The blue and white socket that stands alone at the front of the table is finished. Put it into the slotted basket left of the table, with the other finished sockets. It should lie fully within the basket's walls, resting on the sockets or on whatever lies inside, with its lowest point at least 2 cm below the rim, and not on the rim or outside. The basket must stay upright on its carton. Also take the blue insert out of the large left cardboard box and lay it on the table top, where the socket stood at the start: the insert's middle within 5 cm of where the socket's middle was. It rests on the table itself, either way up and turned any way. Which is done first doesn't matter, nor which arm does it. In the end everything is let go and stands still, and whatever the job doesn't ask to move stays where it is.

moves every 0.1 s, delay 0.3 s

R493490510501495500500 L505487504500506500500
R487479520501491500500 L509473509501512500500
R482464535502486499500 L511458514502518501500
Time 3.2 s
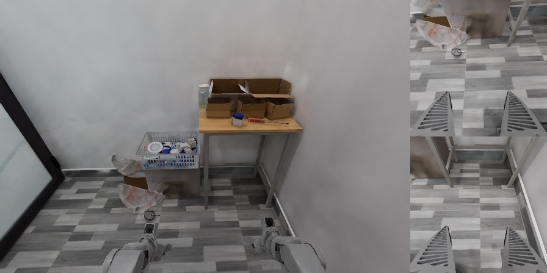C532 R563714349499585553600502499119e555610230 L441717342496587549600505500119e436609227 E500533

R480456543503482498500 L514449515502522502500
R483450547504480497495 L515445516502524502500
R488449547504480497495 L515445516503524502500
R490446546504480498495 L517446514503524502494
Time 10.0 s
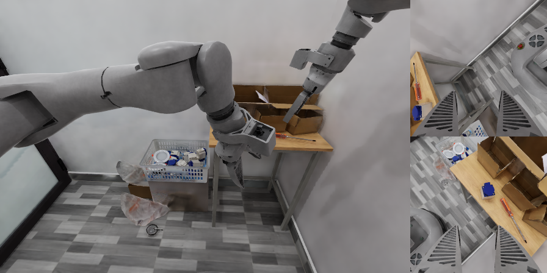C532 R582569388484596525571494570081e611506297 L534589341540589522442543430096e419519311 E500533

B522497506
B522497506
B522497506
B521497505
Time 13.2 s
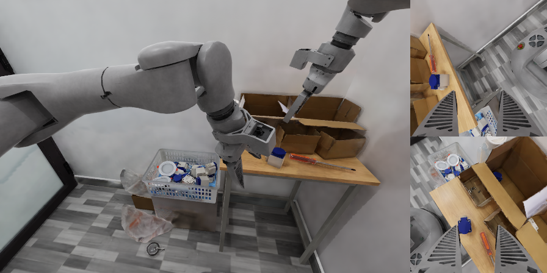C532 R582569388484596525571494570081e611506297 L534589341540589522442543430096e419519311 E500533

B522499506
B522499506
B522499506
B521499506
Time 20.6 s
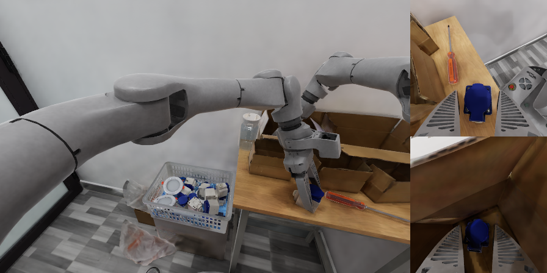C532 R570614400460591510562518576068e598530311 L585613333540588473435506424087e476517312 E500533

hold
hold
hold
hold
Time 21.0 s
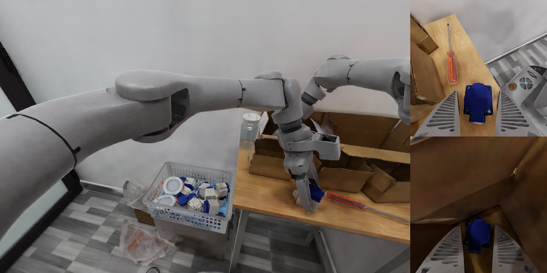C532 R570614401460591510561518577068e597530311 L585612333540588474435507424087e477516311 E500533

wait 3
R501501500500501500495 L500500500500500500495
R500501500500501500495 L500500500500500500495
R500500500500500500489 L500500500500500500489
R499499500500500500489 L500500500500500500489
R499500500500500500489 L500500500500500500489
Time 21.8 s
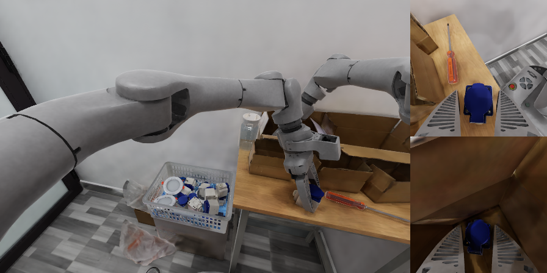C532 R570614401461591511562518576063e597530311 L585612333540588474435507425082e477516311 E500533

R499500500500500500489 L500500500500500500489
R500501500500500500495 L500500500500500500489
R500501500500500500489 L500500500500500500489
R500501500500500500495 L500500500500500500495
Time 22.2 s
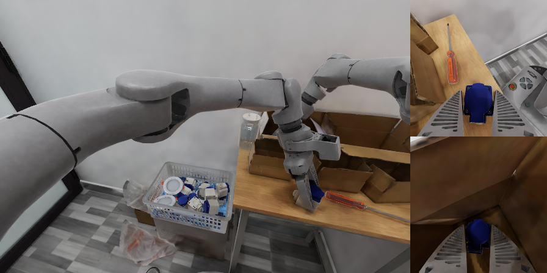C532 R570614401460591511562518577053e597530311 L585612333540588474435507425067e477516311 E500533

R500501500500500500495 L500500500500500500495
R508486499501500500495 L497490501500500500495
R516472498503500499505 L493480501500500500505
R515450497504500499500 L489466504
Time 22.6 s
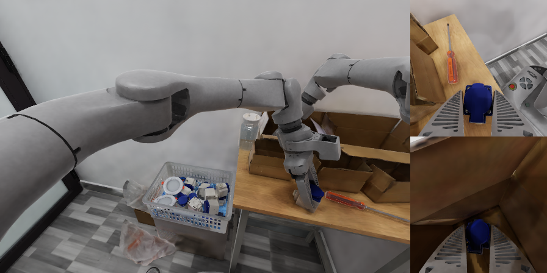C532 R570614401461591511562518577053e599528310 L585612333540588474435507425066e477515311 E500533

R509437496504500499500 L486458506
R503441495504500499500 L488462506
R502453494503501499500 L490470505e493476495
R503475496 L495484503e498484496
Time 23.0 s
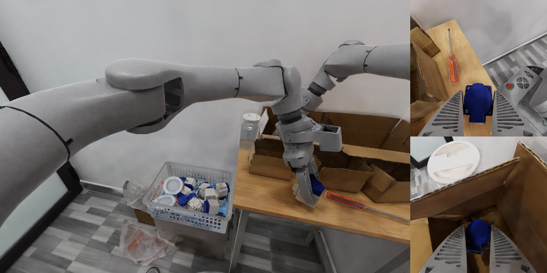C532 R574598399461591514561514578053e603521307 L582601334540588473434507425066e474510311 E500533

R503491499 L499492505
R503500499 L500498501
R503501499
R502501499
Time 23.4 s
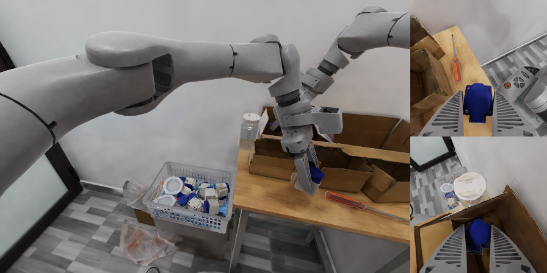C532 R573586398461591517562512578053e605514304 L579594335540588473435507425066e471504310 E500533

hold
hold
hold
hold
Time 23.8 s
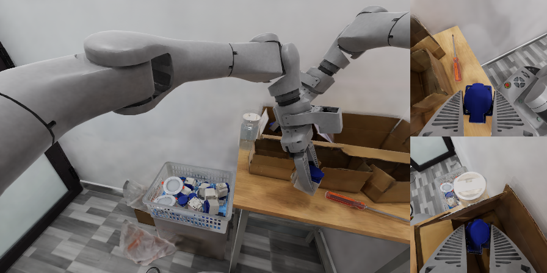C532 R574587398462591517562512577053e606513304 L579594335540588474435507425066e468503311 E500533

hold
R500493497 L487500504500496500500
R500487494500499500500 L474500508500491500500
R500479490 L452500516500484500500
R500474487500498500500 L438500521499479500500
R500473483500498500500 L429501526499476500500
R500475481500498500500 L430501527499475500500
R500483475499497501500 L433502526499474500500
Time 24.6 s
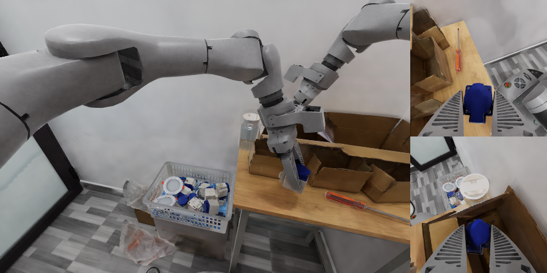C532 R574580394462591516561512578053e607510301 L563594339545587481450507413066e451502312 E500533

R499490472499496501500e515485478 L435504525498474499500
R500494470499497501500e517486476 L439506523498474499500e445520484
R497490473501496501500 L443507523498474500500e453521484
R497493471501497501500 L448515524497474500500
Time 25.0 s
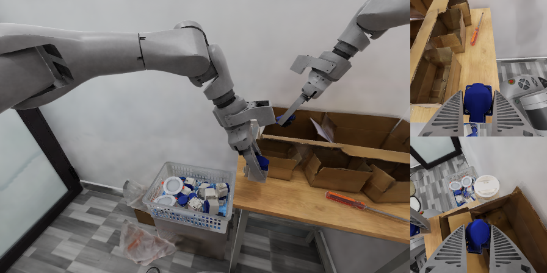C532 R575575383461591511558515580053e612505295 L537593348550586497484506402066e425503309 E500533

R499496471500497500500 L451518528498474500500
R500496471500497500500 L455524531498475500500
R499496470500497501500 L458528533497475500500e484511491
R500498470499497501500 L462533537497475499500e490508495
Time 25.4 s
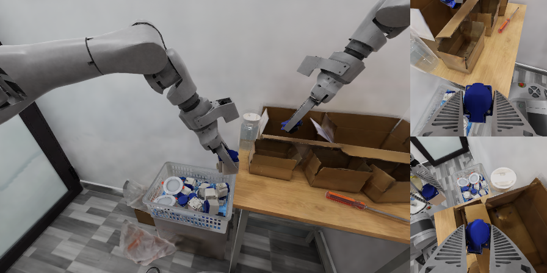C532 R574573372460591509554515583053e619503286 L516596359550586515520505402066e409510303 E500533

R500499470499497501500e511496477 L466529544499474499500
R500504471499497501500e511498476 L470531543499474499500
R498503475501496501500 L472537540499475499500
R499509476501496501500 L476539537499475499500
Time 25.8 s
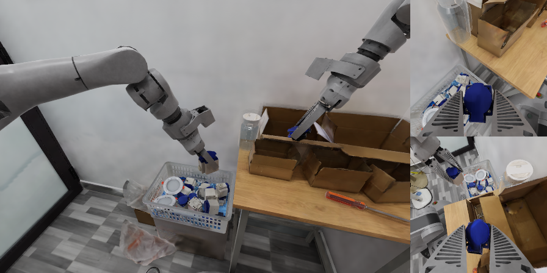C532 R575575358459591505551518584053e624503278 L500607372542586529553502415066e404516301 E500533

R500513477501497501500 L479540535498475499500
R500516478500497501500 L483542534498475498500
R500518479500497501500e507504481 L484544534498475498500
R500521481500497501500e506503482 L487550532498475499500
